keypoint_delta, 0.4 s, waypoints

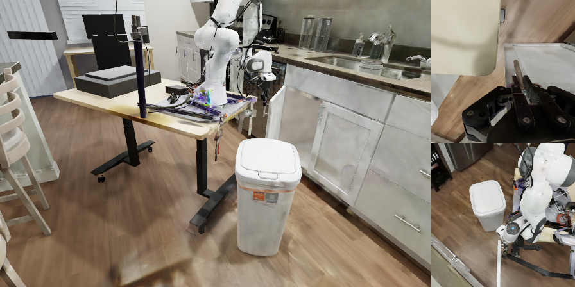R 341 559 1571, 9 99 -5, 45 1 89, 14. Camera 314, 0 49 87, 100 0 0

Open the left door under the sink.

R491499504493500486508500513
